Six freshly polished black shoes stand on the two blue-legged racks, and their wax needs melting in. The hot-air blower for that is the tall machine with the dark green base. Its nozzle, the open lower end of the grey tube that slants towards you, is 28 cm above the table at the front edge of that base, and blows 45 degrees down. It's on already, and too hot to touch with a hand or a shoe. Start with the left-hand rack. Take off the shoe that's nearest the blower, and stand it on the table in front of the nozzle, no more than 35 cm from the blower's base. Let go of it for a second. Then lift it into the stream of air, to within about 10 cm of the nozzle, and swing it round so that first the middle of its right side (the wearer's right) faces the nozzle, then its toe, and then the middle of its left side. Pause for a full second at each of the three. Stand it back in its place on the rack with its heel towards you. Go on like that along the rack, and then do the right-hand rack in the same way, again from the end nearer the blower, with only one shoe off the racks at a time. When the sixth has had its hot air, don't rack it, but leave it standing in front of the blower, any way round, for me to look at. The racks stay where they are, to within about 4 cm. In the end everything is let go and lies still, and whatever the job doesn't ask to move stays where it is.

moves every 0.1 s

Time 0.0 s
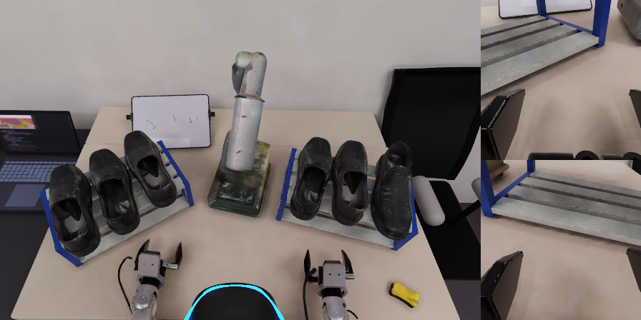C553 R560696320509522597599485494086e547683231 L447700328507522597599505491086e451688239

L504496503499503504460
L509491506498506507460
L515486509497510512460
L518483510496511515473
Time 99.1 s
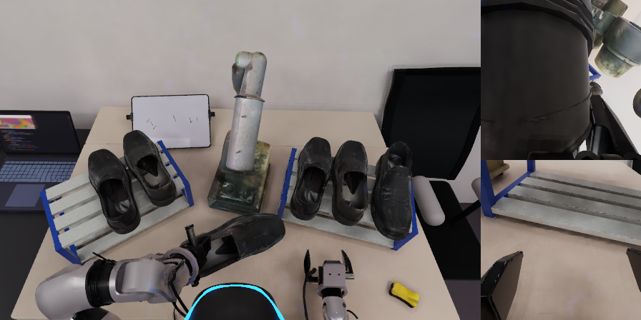C553 R560696320509522597599485494086e547683231 L483653311531566569472437573006e432622276

L500490529511493510494
L501488525510494507494e516485506
L499487522509494505494e511486501
L502484523510495506494
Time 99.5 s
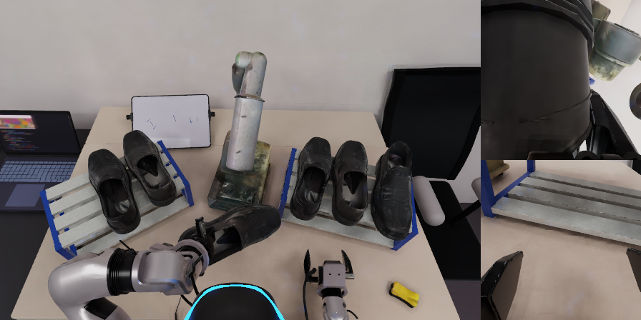C553 R560696320509522597599485494086e547683231 L484653315523564573478430568006e437618279

L506483524509496508494
L503482521509496505494
L498484517508494501494
L495486513507495499494e501495496
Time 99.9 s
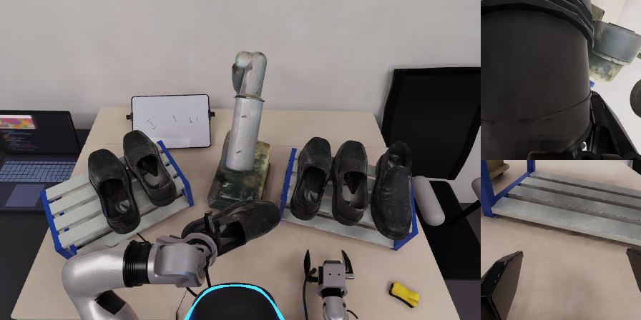C553 R560696320509522597599485494086e547683231 L486651319518564575484427567006e442615281

L497487511506496499494
L498487510506496498494
L497488510507496498494
L498489508506497498494
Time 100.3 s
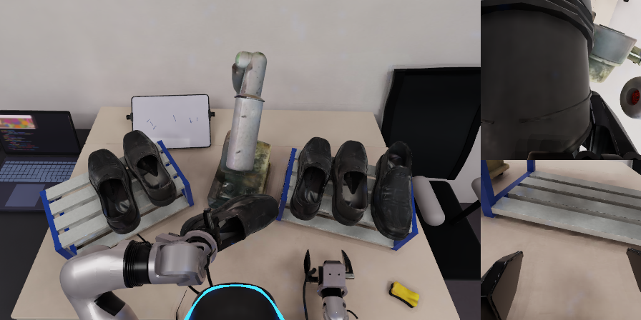C553 R560696320509522597599485494086e547683231 L486649320516561577482425563006e442614281

L499494504503499499494
L499496503
L499497502
hold
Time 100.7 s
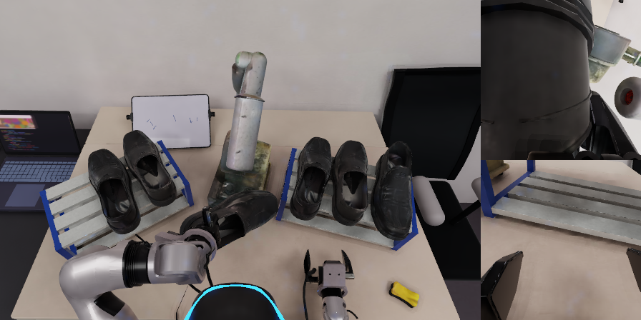C553 R560696320509522597599485494086e547683231 L485649321516560579481424562006e441615280

hold
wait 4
L490502493499498495494
L478504487497496490494
L467503485497491486494
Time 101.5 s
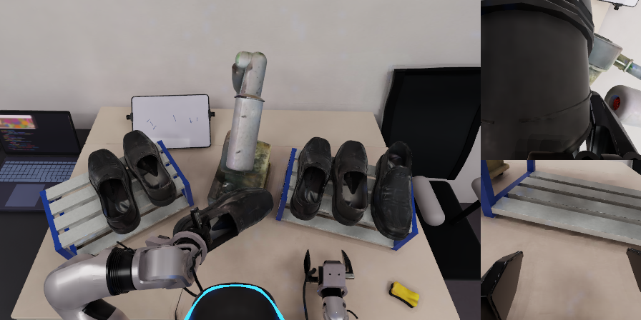C553 R560696320509522597599485494086e547683231 L479648320516558580471426560006e436616276

L466504485497490486494
L477502489498493490494
L477502489499492491494
L475502486498490490494
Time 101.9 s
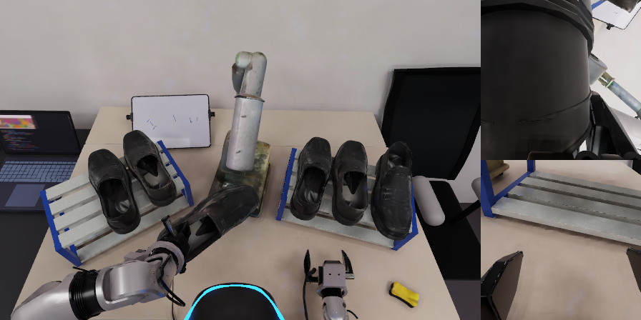C553 R560696320509522597599485494086e547683231 L470647316515557581456430557006e428620267

L474501489499489492494
L477500486499490492494
L475498482499489490494
L477498485500490491494
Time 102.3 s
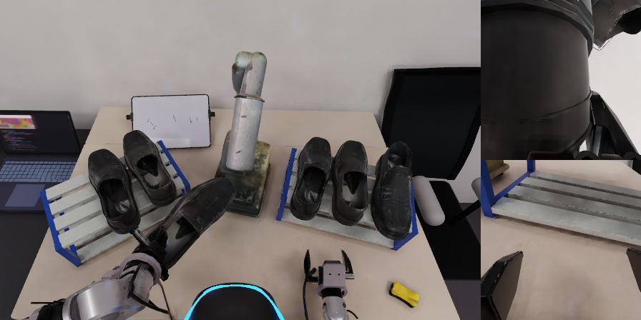C553 R560696320509522597599485494086e547683231 L457645311506552585437436544006e422625254

L481495487502490492494
L481490488504489491494
L475483497507485489494
L475482507506484487494
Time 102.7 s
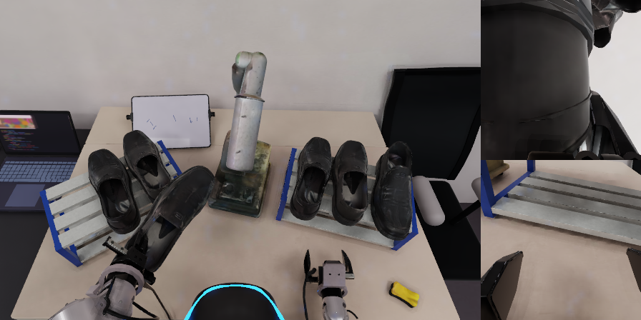C553 R560696320509522597599485494086e547683231 L449640308497545589425440528006e421628246

L475482515504484485494
L471481517503483483494
L467486516502483484494
L463489515501482485494
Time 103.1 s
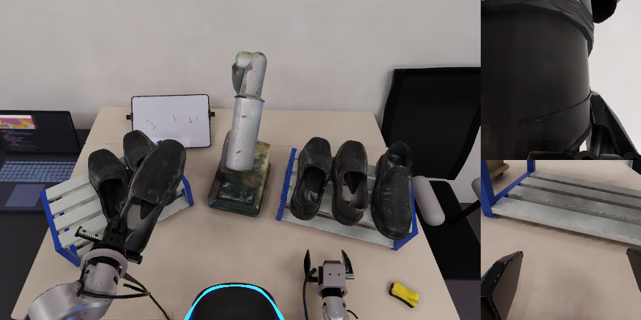C553 R560696320509522597599485494086e547683231 L440633312488541590413451511006e421628246

L474495510500488490494
L473498508500488490494
L471500507499487490494
L475500506499489491494
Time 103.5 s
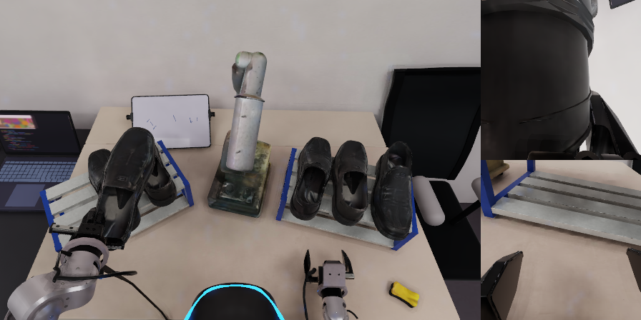C553 R560696320509522597599485494086e547683231 L427631315475541588408463491006e421629246

L473499505500488491494
L471499504500488489494
L475500504500489491494
L473500502500489491494
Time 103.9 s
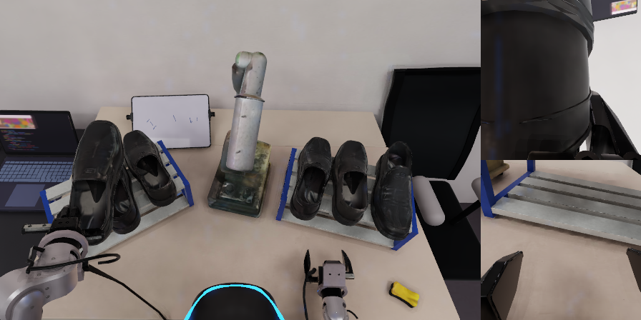C553 R560696320509522597599485494086e547683231 L417629316466542584407472477006e421628247

L471501500500489490494
L475501500500490491494
L474509500498489491494
L475516502496489490494
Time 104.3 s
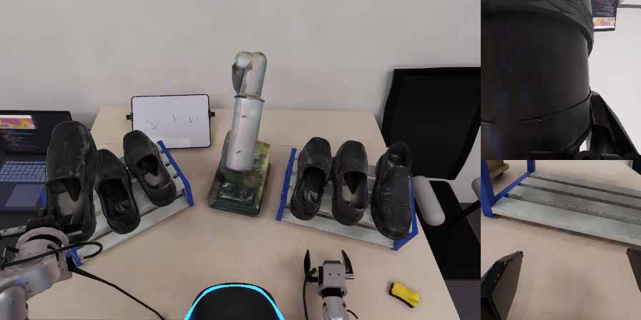C553 R560696320509522597599485494086e547683231 L405630314457546578410482461006e421628247

L478515502496491491494
L481520505496492491494
L484528508495493491494
L484533510493492491494
